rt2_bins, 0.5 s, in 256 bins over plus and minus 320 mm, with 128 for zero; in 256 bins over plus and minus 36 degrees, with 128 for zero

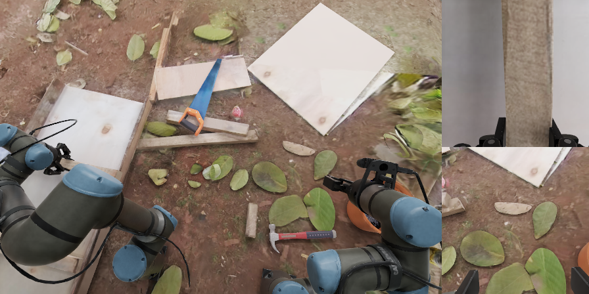R 373 -339 426, 49 2 -87, 0 -100 -2, 88. L 303 704 131, 2 -9 -100, 100 -1 2, 41. Camera 124 -15 1135, 37 8 -93, 20 -98 0

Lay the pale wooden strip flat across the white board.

0 128 128 128 128 128 128 0 128 128 126 129 128 128 56
